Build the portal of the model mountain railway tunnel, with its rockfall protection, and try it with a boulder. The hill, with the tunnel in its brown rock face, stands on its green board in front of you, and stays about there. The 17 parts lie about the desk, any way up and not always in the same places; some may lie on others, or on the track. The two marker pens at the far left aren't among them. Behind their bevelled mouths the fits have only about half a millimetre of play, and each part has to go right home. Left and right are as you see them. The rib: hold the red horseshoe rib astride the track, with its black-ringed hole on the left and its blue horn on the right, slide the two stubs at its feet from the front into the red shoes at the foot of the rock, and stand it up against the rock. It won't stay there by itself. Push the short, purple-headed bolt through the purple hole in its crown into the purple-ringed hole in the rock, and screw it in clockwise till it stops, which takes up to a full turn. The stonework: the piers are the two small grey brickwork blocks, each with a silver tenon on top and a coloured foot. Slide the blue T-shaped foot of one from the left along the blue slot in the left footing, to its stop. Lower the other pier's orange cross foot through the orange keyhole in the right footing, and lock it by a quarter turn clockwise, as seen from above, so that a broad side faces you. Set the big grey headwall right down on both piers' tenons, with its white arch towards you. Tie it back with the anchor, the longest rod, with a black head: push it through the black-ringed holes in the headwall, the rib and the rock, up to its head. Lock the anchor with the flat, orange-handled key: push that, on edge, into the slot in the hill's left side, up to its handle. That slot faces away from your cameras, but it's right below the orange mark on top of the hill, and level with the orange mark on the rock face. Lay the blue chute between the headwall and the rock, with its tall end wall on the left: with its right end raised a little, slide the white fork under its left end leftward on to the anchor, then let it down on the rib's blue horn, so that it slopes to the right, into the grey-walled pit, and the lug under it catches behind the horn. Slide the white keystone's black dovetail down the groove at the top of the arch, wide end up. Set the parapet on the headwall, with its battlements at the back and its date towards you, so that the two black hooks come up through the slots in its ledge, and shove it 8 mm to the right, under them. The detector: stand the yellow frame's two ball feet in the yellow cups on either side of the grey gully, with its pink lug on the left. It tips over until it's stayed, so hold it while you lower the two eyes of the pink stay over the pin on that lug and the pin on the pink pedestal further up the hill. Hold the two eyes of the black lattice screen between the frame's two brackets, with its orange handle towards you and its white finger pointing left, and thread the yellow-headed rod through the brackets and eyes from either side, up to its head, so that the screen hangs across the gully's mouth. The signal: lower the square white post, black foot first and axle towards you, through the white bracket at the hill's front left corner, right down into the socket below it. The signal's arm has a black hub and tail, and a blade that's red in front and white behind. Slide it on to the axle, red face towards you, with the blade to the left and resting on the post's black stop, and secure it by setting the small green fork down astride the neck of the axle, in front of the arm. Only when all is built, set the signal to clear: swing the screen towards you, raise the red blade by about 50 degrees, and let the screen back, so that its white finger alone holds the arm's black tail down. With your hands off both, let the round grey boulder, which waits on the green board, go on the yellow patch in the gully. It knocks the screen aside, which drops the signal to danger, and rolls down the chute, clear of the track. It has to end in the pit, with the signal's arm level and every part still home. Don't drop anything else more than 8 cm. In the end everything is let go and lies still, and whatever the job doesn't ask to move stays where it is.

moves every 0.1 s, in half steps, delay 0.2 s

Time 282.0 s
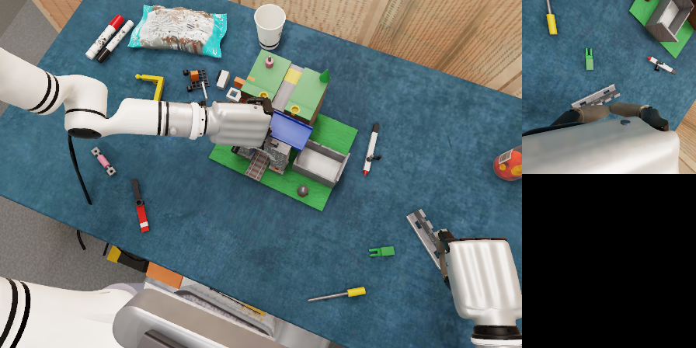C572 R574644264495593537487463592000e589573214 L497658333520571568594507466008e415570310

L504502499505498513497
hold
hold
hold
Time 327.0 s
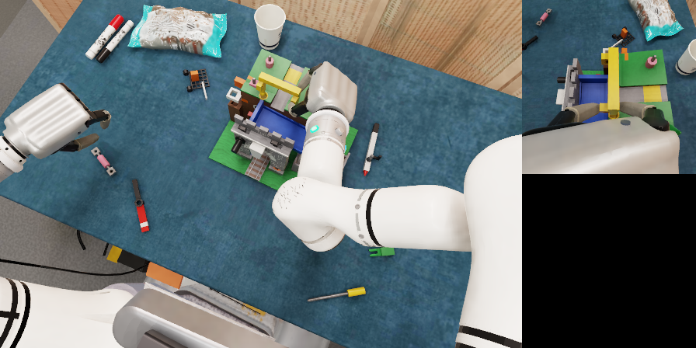C572 R516640333442577528544500590022e552562264 L426644318528593525569462562016e363566258

R504514499
R501512497
R500510496
R500510496
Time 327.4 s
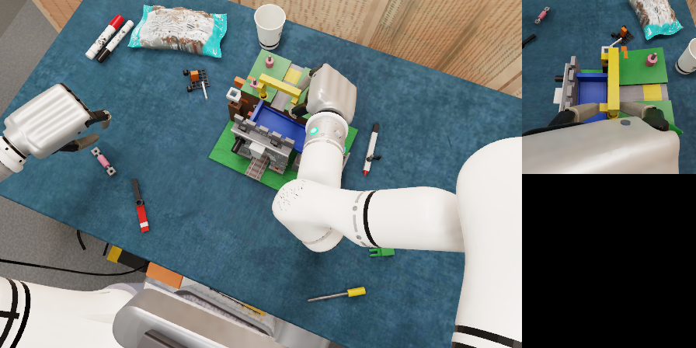C572 R516641333443577529544499590022e551563264 L426644318528593525569462562016e363566258

R500510496
R500510496
R500510496
R500510496
R500510496
R500510496
R500510496
R500510496
R500510494
R500510494
R500510496
R500512496
R500516496
R500514496
R500512494
R500506496
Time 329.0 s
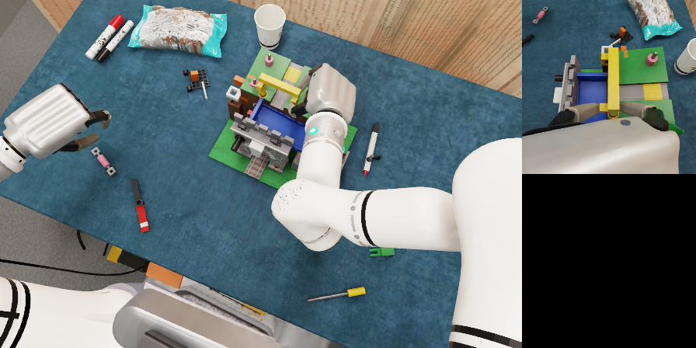C572 R516642334443577528544499590022e551564264 L426644318528593525569462562016e363566258

R500506496
R500506496
R500506496
R500506496
R500506496
R500506496
R500506496
R500506496
R500506496
R500506496
R499502498
R498500501
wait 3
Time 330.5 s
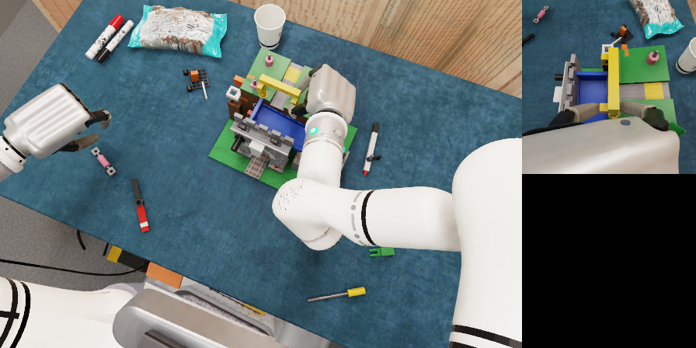C572 R516642334443577528544500590022e551564264 L426644318528593525569462562016e363566258

hold
L486526501500486504508
L472552500499474507508
L456584498491470521505
L444602501487470533500
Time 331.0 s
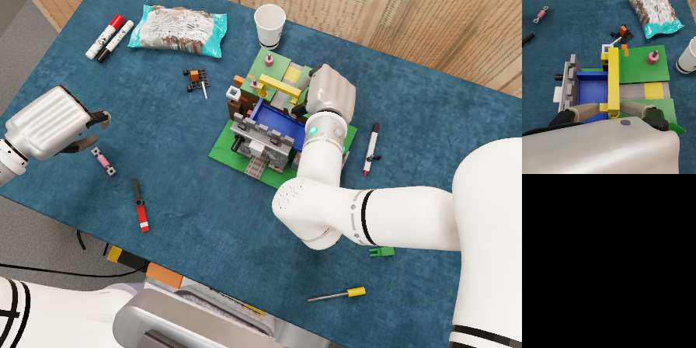C572 R516642334443577528544500590022e551564264 L424649318523593527565464567020e363569256

L445612503487478542500
L452614504486486546500
L464598506487492538500
L476580505489494526500
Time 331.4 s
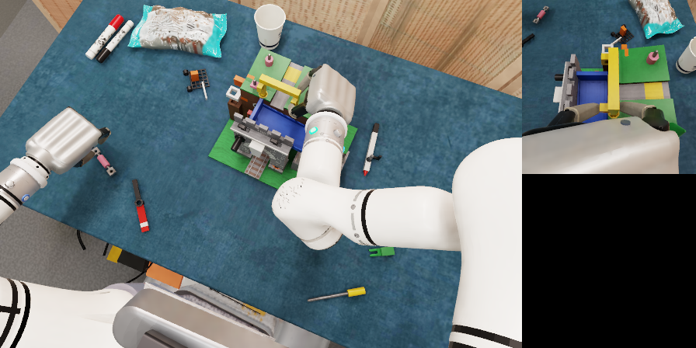C572 R516642334443577528544500590022e551564264 L412671319488597523561489578020e364579250

L490542506496498512500
L501514502
hold
hold
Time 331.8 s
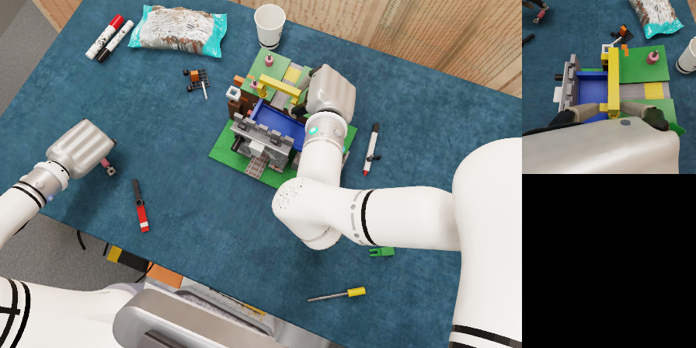C572 R516642334443577528544500590022e551564264 L409681319477596518560499580020e366586250

hold
L498512505
L494522507
L495522504
L500514504
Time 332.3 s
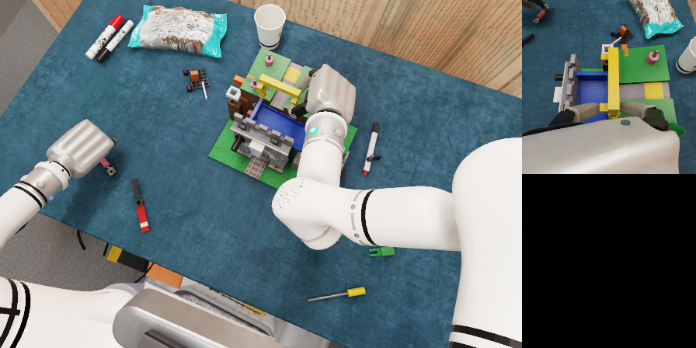C572 R516642334443577528544500590022e551564264 L408683320477596518560499580020e367587251

L500512504
L497512503
L496512501
L497512503
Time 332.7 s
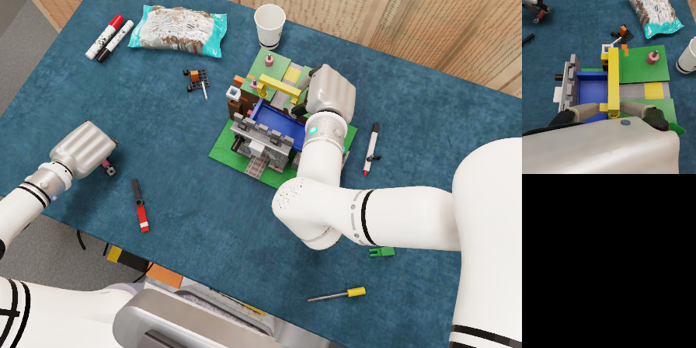C572 R516642334443577528544500590022e551564264 L408686321477596518560499580020e368590252

L497512503
L499508503
hold
hold
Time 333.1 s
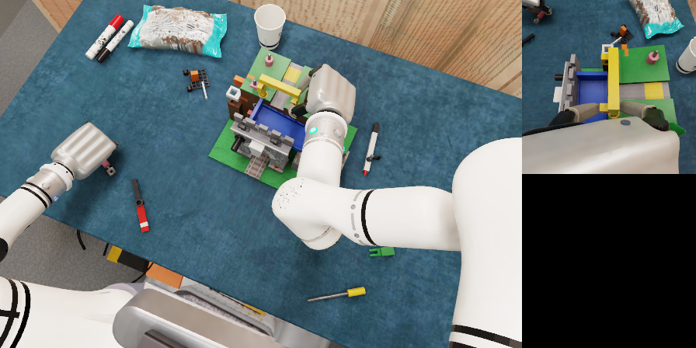C572 R516642334443577528544500590022e551564264 L407688321477596518560499580020e368591253

hold
hold
L500500500498500501476
L500500500498500501476
L498500501500500500491
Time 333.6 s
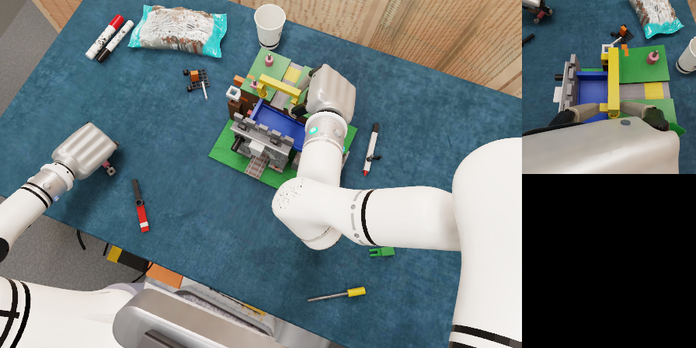C572 R516642334443577528544500590022e551564264 L407688321477596518560500580014e369591253

L498498501501500502491
L500500500501500502491
hold
hold
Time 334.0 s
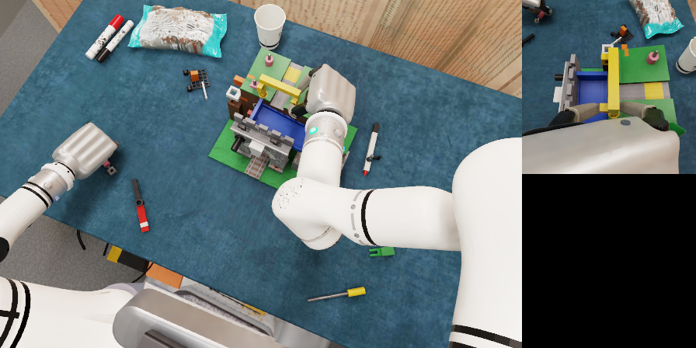C572 R516642334443577528544500590022e551564264 L407688321477596518560500580014e368591253

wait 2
L500478500
L500456500
L517442521502506495491
L538440536505514491491
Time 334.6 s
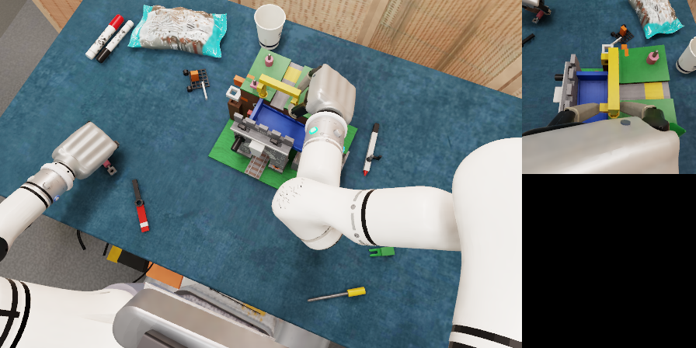C572 R516642334443577528544500590022e551564264 L408684321477596518560499580014e367589254

L561428555508520488491
L571424560508524488491
L576420562508526488491
L578422559508528488491
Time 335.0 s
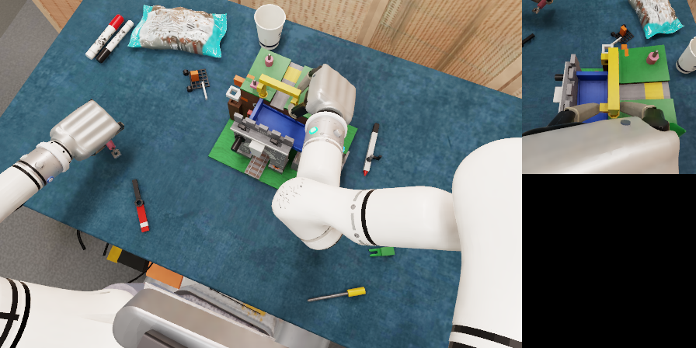C572 R516642334443577528544500590022e551564264 L419670330488597523568491572014e366581261

L581424558509528490491
L582424555508530493491
L585422550505532491491
L585422550508532493491
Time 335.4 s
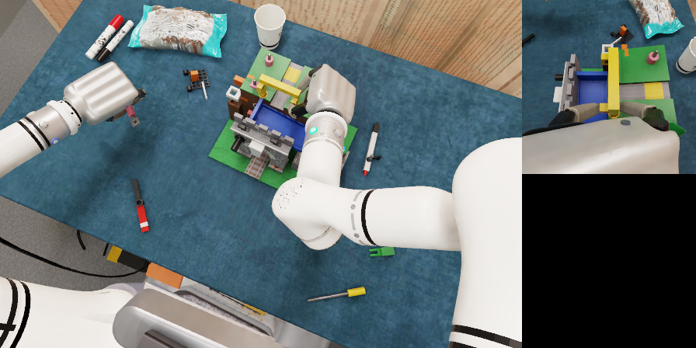C572 R516642334443577528544500590022e551564264 L436655341503596527579481558014e369572275

L589424544509534494491
L593426538507538495491
L597428532506542500491
L601428526507544501491
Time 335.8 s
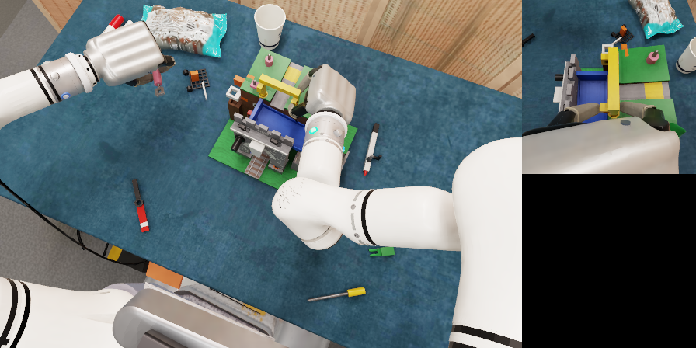C572 R516642334443577528544500590022e551564264 L454640350516595527589474538014e378563289

L608436517507546506491
L612444511508550510491
L618468498509552518491
L620492489512552523491
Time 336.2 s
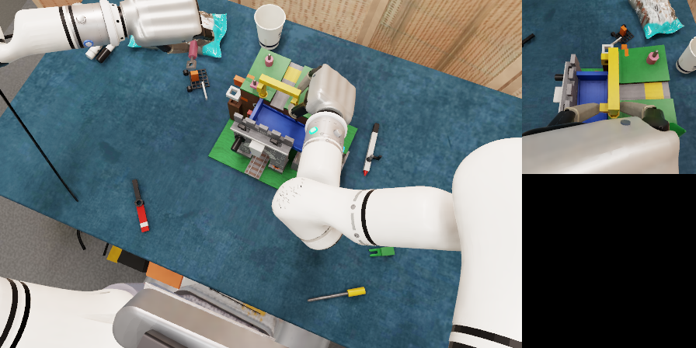C572 R516642334443577528544500590022e551564264 L476627355521595522597476508014e394555302

L607536487513542527491
L592570493515532526491
L561584497510518520491
L539576500507510512491
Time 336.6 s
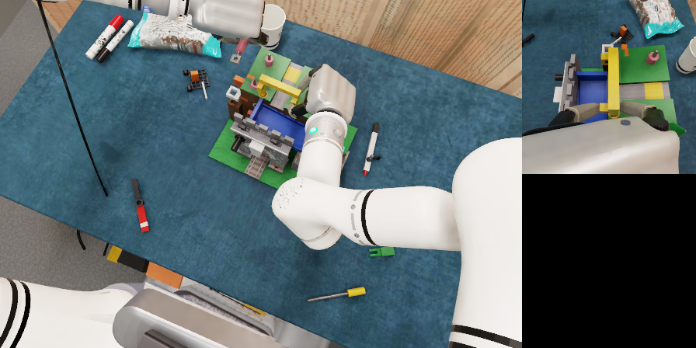C572 R516642334443577528544500590022e551564264 L497632355511596526598494479014e415556310

L513546501505504507491
L507516495
hold
hold
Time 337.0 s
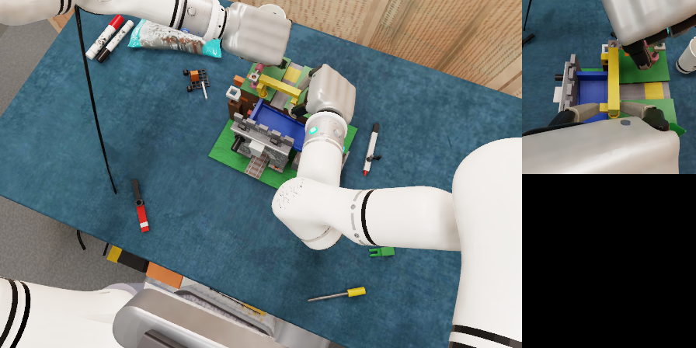C572 R516642334443577528544500590022e551564264 L502642354507596528597500475014e424563312

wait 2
L501504502498500501491
L501510502
L499512498
L500514496
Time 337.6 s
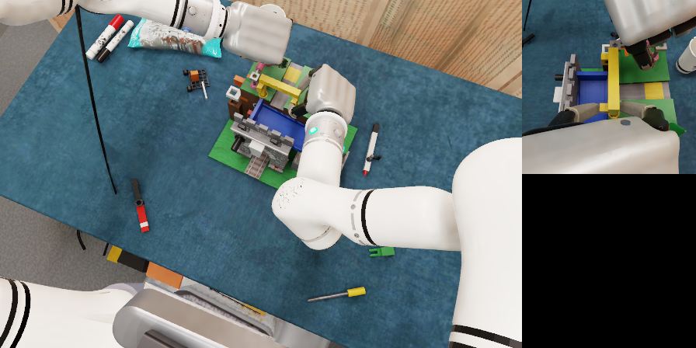C572 R516642334443577528544500590022e551564264 L502642355507596528597500476014e425564312

L498516501
L497518499
L497514497
L497512497
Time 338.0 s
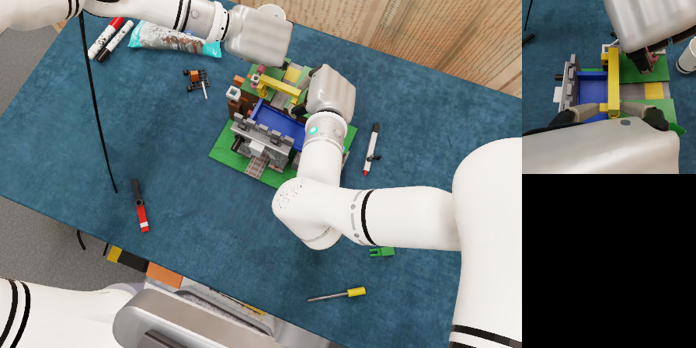C572 R516642334443577528544500590022e551564264 L502644355507596528597500475014e426566312

L497510497
L497510497
L497510497
L497510497
L497510497
L497510497
L497510497
L497510497
L497510497
L497510497
L497510497
L497510497
L497500497
L497488497
L497488499
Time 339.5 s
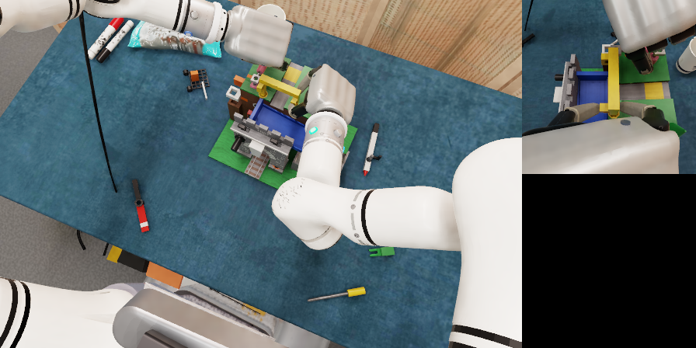C572 R516642334443577528544500590022e551564264 L502644355507596528597500475014e425566312

L499494503
hold
hold
L498506501500502500491
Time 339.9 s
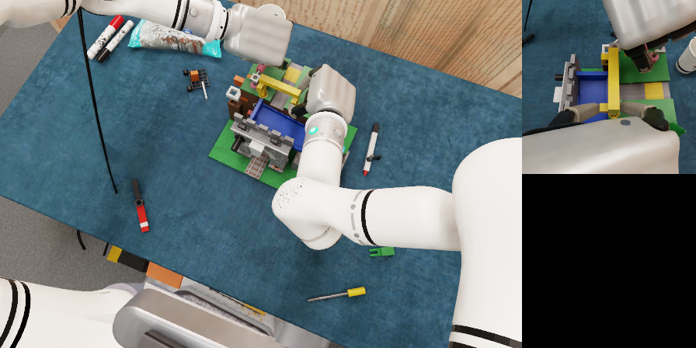C572 R516642334443577528544500590022e551564264 L502643355507596528597500475014e425565312

L496512500
L497516497
L497518497
L497516499500502500491
L497512499
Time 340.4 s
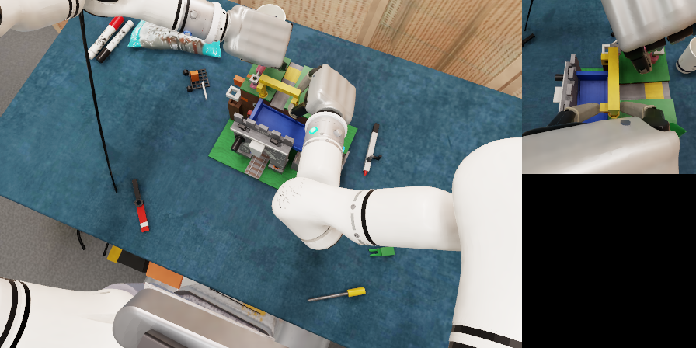C572 R516642334443577528544500590022e551564264 L502645355508596528597500474014e426567312

L497508499
L497504499
hold
hold
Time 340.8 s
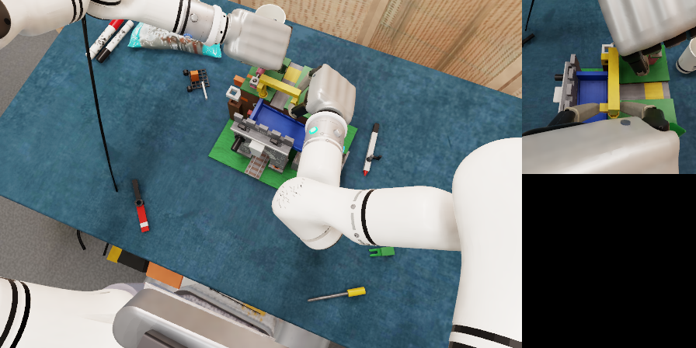C572 R516642334443577528544500590022e551564264 L502646355508596528596500473014e426568311

hold
L498506501
L498512501
L497514499
L497508499
L498504501
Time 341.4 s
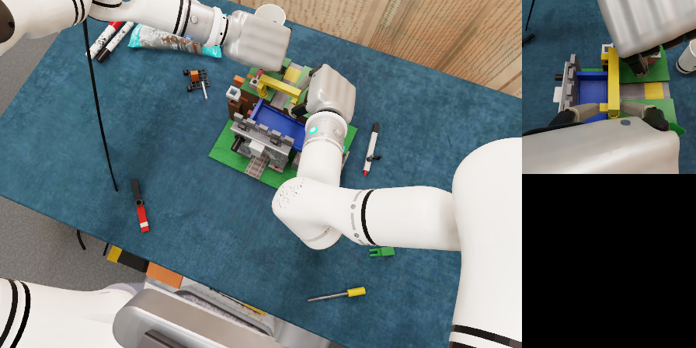C572 R516642334443577528544500590022e551564264 L502647355508596528596500473014e427569311

L498504501
L497504499
L497504499
L498504501
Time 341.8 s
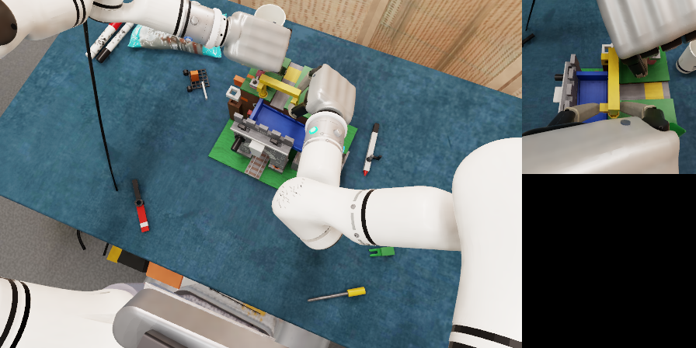C572 R516642334443577528544500590022e551564264 L502648355508596528596499473014e427570311

L498504501
hold
hold
hold
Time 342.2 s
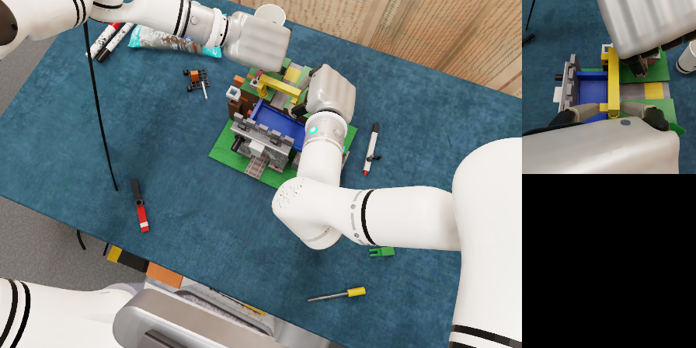C572 R516642334443577528544500590022e551564264 L502648355508596528596499473014e427570311

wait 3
R500500500500500500520 L497502499501500502519
R500500500500500500520 L497502499501500502519
R500500500498500501514 L498502501501500502513
R501494504 L503494503
R502492506 L504496500
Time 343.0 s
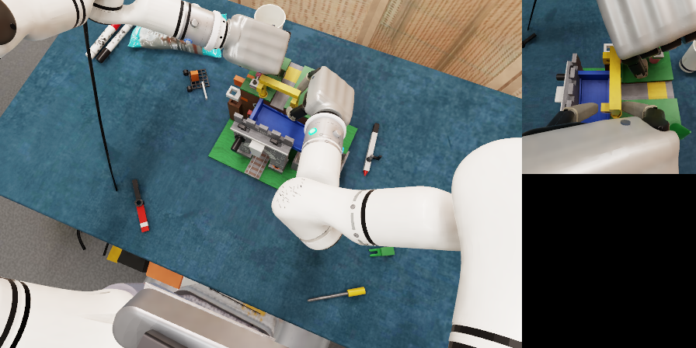C572 R516643333442577526544502590028e551564264 L501649355507596528596501473020e427570311

R500494504 L504496500
R508484499 L501476493
R519474493 L499456486
R526468490502500499500 L477442496
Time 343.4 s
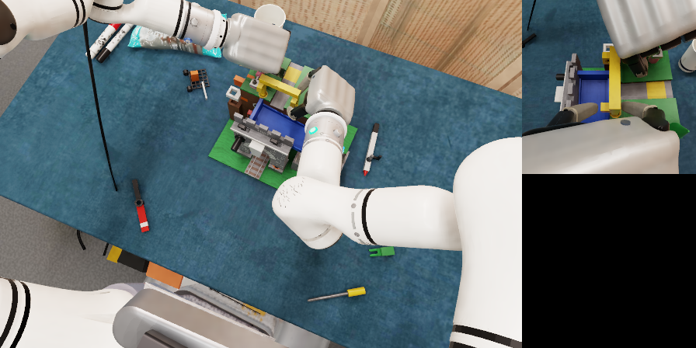C572 R516642333442577527543501590028e552562263 L501648353507596528596501473020e425567311

R526470490 L459442506
R533468480501496493500 L436462517498480494500
R542468470503494490500 L420482521491462488500
R553474455505492485500 L419500528486450486500
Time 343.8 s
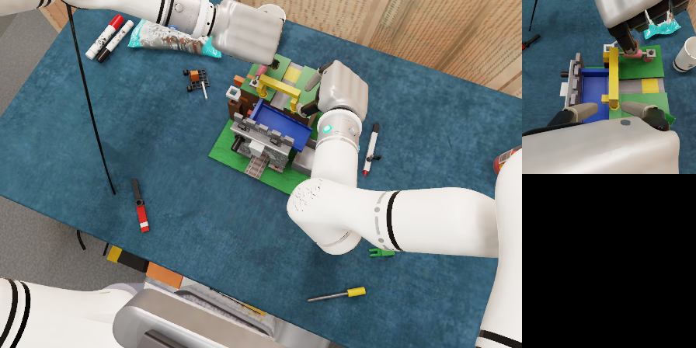C572 R521635331443578527542500591028e557557261 L495637353509596528597498477020e417558310

R559482444506492483500 L431504527483446485500
R561492437505490481500 L441512524483446483500
R560496435505490481500 L441516524483446485500
R558502434505490481500 L446522522481446484500
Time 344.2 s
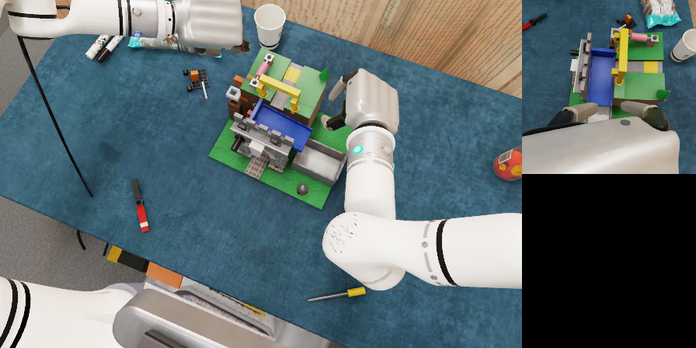C572 R532631320451583527536491593028e565553256 L481638358510597521598487513020e400558306

R557506432508490482500e547518462 L450522520481446484500
R556510430508488482500e548526457 L455528516480446482500
R554510431505490481500 L458532513479446480500
R552512432505490481500 L461536511477444479500
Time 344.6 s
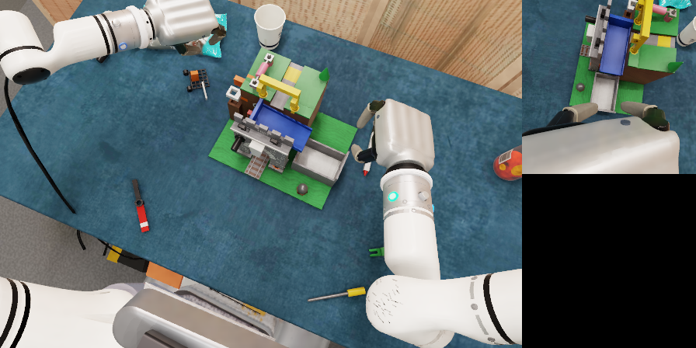C572 R544632306460587528527482595028e573555249 L470642363513598516585480549020e388567299

R552514430507488480500 L468538506473444476500
R554518429507488480500 L467540513476442477500
R550520431507490480500 L465544516478442478500
R549522429507490480500 L472544516482446481500
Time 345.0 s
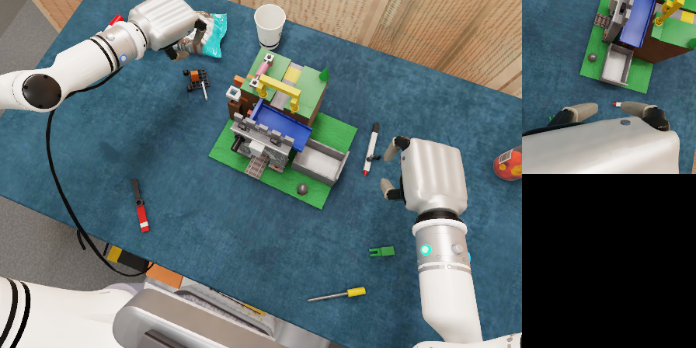C572 R554634292470591529516475595028e580560240 L462649366521597509557480580020e385578295

R547522429505488481500 L475546514483448483500
R549522429506488478500 L478552515483448483500
R549522429506488478500e527528427 L481554516484448483500
R544524433507488480500e525524423 L489560515484448483500
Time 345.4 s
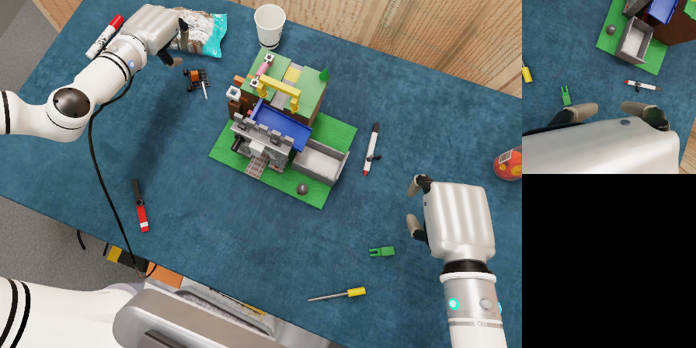C572 R564638278481593532505468595028e585567230 L456658370530595507520486597020e392585297

R543522440507488480500 L496566512483448483500
R531518453507488480500 L510570509485456484500
R524514462505488481500 L520570507488464487500
R512508480503492490500e504504468 L517542500493480494500
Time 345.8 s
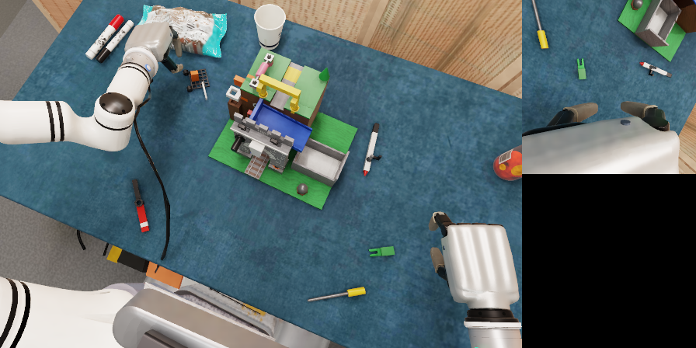C572 R573643266492593536492463593028e589572219 L454671374538592510483496598020e403596297

R503504492e504496479 L511514496497496497500
hold
hold
hold
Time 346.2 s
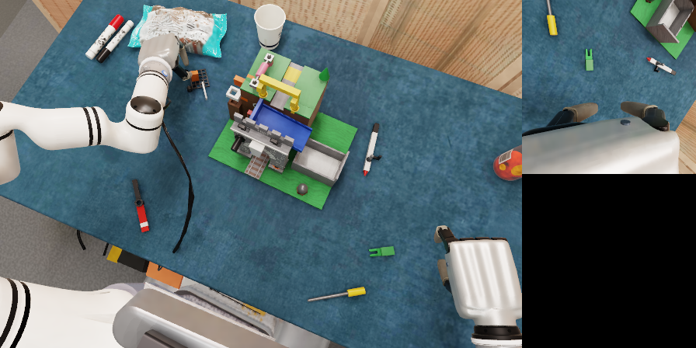C572 R574644264494593537487463592028e589574214 L457677374540591510475500597020e410601297

hold
hold
hold
hold
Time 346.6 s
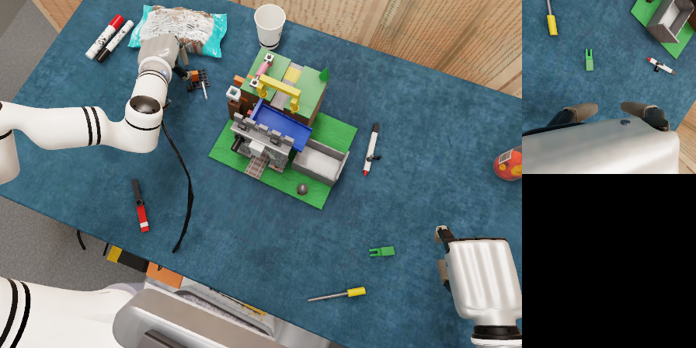C572 R574644264494593537487463592028e589573214 L456677374540591510475500597020e411601297

hold
L505510502500500500496
L510520503
L516522498
L517516495
L512512497
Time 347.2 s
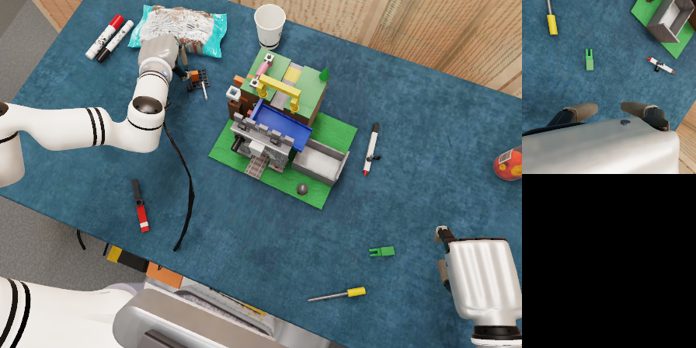C572 R574644264495593537487463592028e589573214 L457680375540591511474500597020e412602297

L513512499
L513514499
L514514497
L514514497
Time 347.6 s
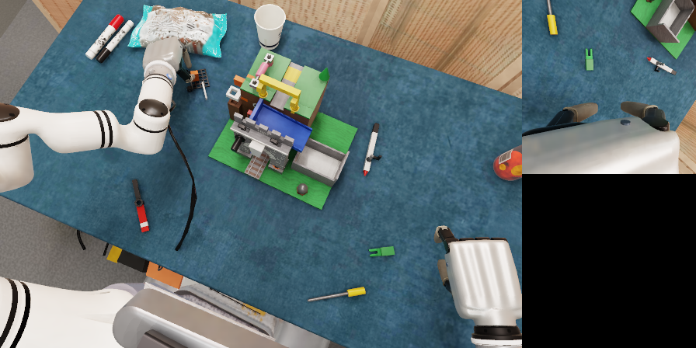C572 R574644264495593537487463592028e589573214 L458682375540591511474500597020e415603296

L512510497
L507504497
L506502498
L506502498
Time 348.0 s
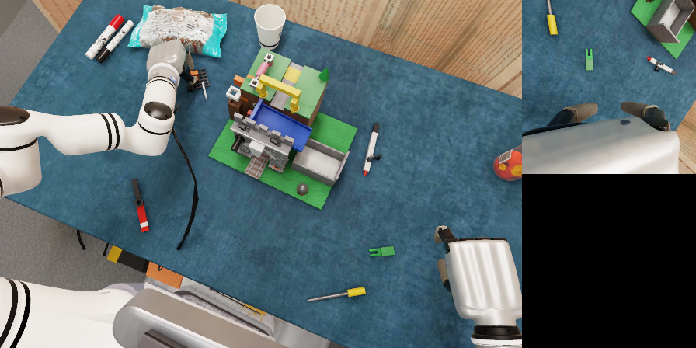C572 R574644264495593537487463592028e589573214 L459684375540591510474500597020e416604296

L506502498
L507500497
L504500499
hold
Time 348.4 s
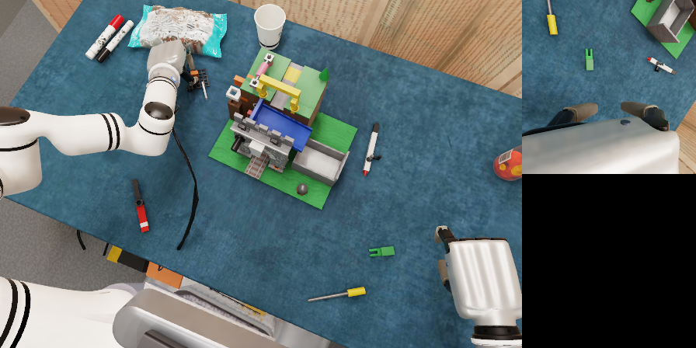C572 R574644264495593537487463592028e589573214 L459684375540591510475500597020e417604296

hold
hold
L502500499500500500480
L502500499500500500480
L500500500500498500495
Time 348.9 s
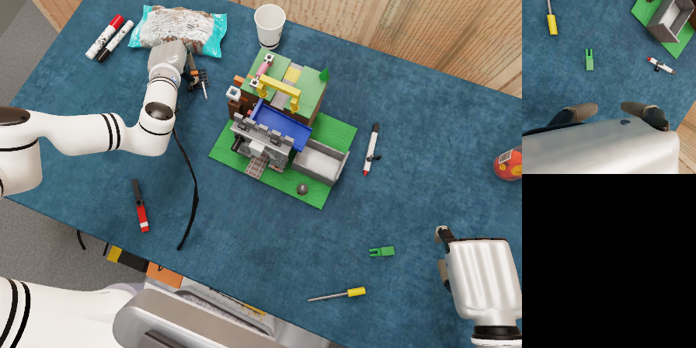C572 R574644264495593537487463592028e589573214 L459684375540591510475500597010e417604296

L498500501500498500495
L498500501500500500495
hold
hold
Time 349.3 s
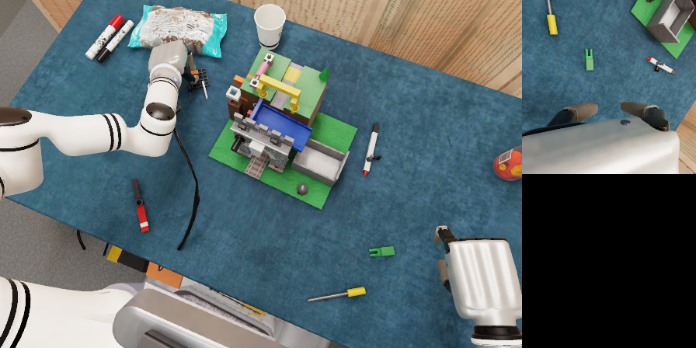C572 R574644264495593537487463592028e589573214 L460684375540591510475500597010e416604296

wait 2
L498478501
L500456500
L503430501510510503495
L506418498519522505495
L514416492529534508495
L521418487533540508495
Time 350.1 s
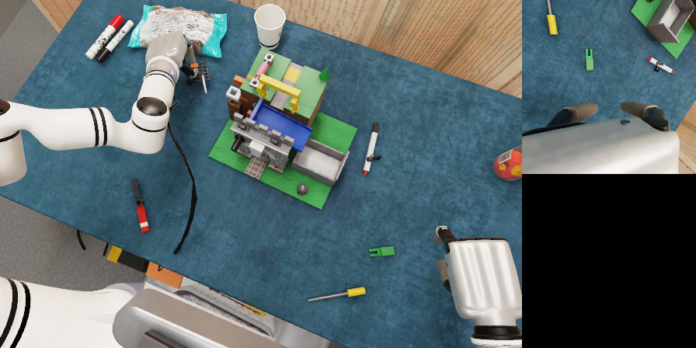C572 R574644264495593537487463592029e589573214 L462671374540591512484494598010e409600297

L527428483536542509495
L529436482536542509495
L535444480534544510495
L535448480534544510495
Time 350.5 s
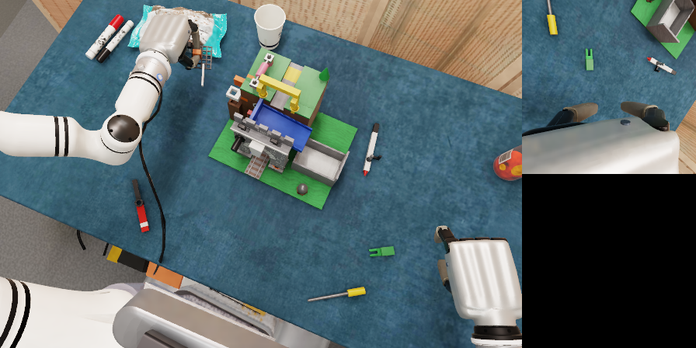C572 R574644264495593537487463592029e589573214 L467656371540589523513470594010e399596296

L533454480534544510495
L531458481537546511495
L523468487532540511495
L517480489528534510495
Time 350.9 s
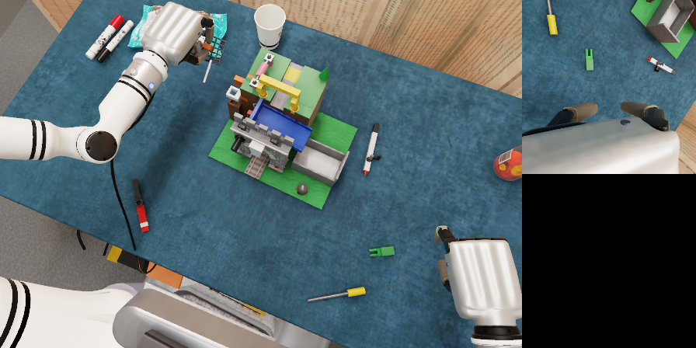C572 R574644264495593537487463592029e589573214 L475646367544584531543450575010e395592296

L511488496517520506495
L506494498507506501495
L502498499
L502498499
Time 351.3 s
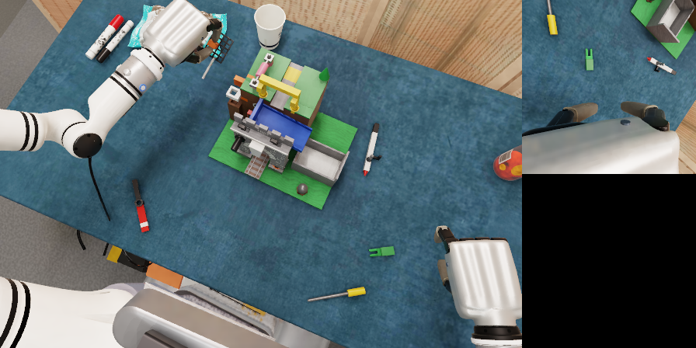C572 R574644264495593537487463592029e589573214 L477644365545582535555444562010e394590297

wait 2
L503484497510510509495
L504468494522518517495
L506440493533524523495
L510426487537528528495
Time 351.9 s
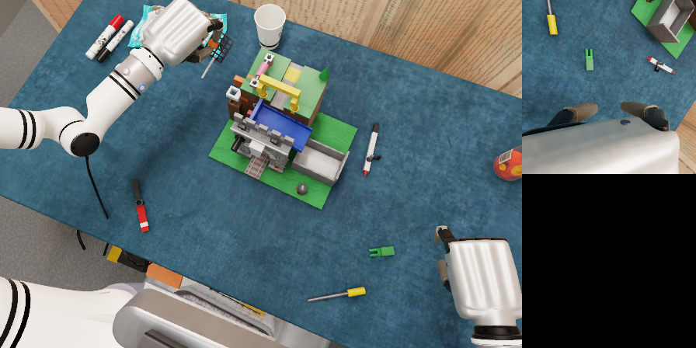C572 R574644264495593537487463592029e589573214 L477641365543582538562443554010e394586298

L516422481539530527495
L517428474539530527495
L524438462540530529495
L530446456540530529495
